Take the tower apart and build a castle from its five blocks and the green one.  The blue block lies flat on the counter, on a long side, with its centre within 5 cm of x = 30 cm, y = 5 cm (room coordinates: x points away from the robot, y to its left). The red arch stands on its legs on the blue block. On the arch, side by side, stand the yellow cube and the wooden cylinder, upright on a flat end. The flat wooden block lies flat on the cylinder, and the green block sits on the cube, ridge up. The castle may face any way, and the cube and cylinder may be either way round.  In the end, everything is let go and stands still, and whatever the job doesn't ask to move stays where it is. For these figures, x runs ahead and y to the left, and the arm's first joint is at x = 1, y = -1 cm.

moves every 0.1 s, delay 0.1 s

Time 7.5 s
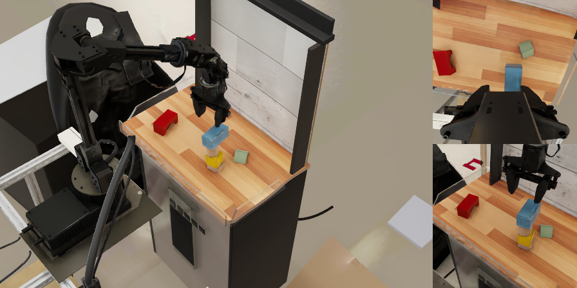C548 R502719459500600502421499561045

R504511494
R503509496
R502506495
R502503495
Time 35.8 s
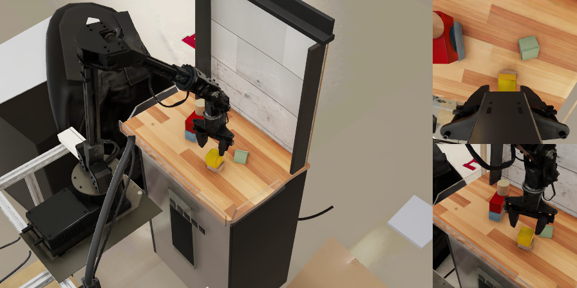C548 R502737455502600500413502550045

R501501497
R501501497
R502500497
R502500497
R500501498
hold
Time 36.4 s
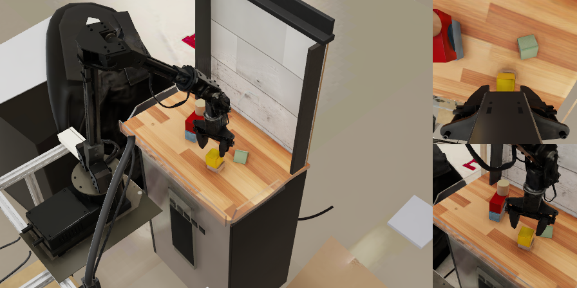C548 R503737454502600500413502550045

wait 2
R500506499
R500511499
R499516499
R499518499
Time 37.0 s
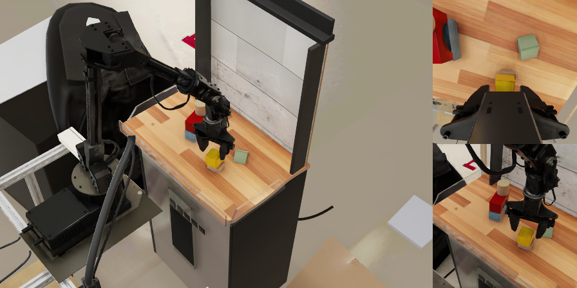C548 R503740454503600500413502550045

R499514499
R499509500
R499504500500500501475
R499502500500500501475
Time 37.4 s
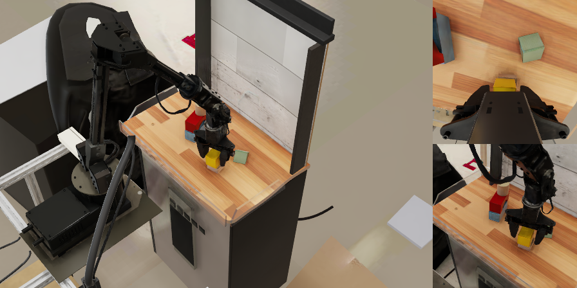C548 R503745454502600500413502549040

R500501501500500500486
R499501501500501500492
R499491501500501501492
R499481501500501500492
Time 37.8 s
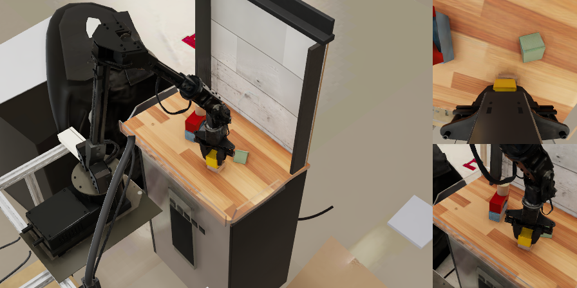C548 R503745454502600500413502549029

R493465512
R490453523
R484459538502499498490
R478471548502498497490
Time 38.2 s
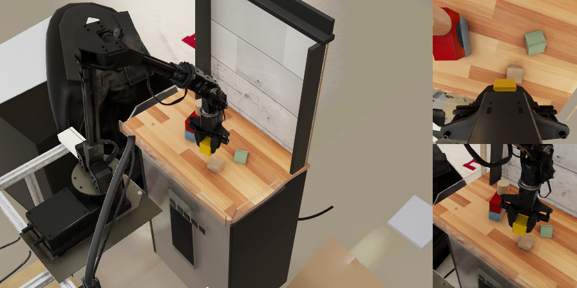C548 R499733459499600499415500553029

R475486546
R476492544501497499490
R482497530
R488500517
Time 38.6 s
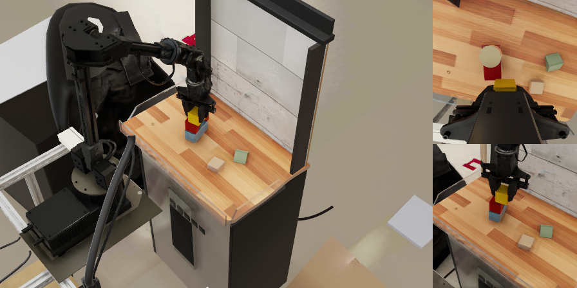C548 R492728473501600501415501552029

R494507508
R497512504
R497512503
R498509503
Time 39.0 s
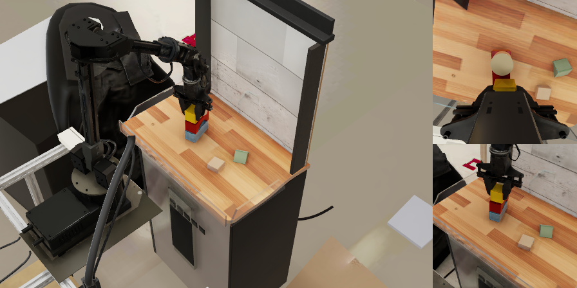C548 R491732476501600500414501551029

R497504503
R497501503
R497500503
R497499503
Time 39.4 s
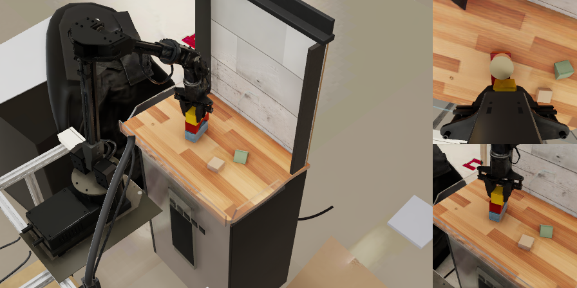C548 R491733476501600500414501551029

R497500503
R497500502
R498500502
hold
R500498502
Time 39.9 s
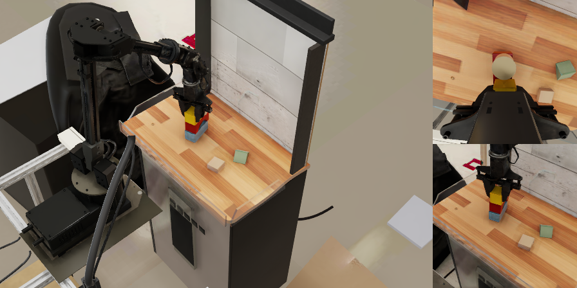C548 R490733476501600500414501551029

R500500501
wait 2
R500502500
R499504500
R499504501
R499503500
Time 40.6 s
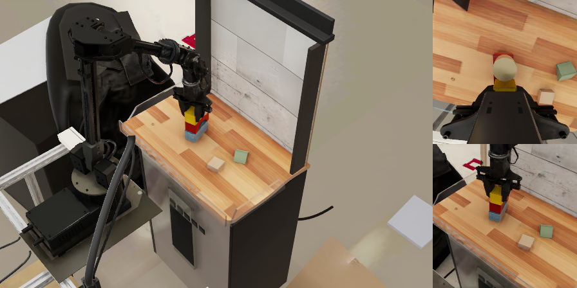C548 R491734477502600501414501551029

R499502500500500500518
R499501500500500500518
R500491499500500500513
R500482500
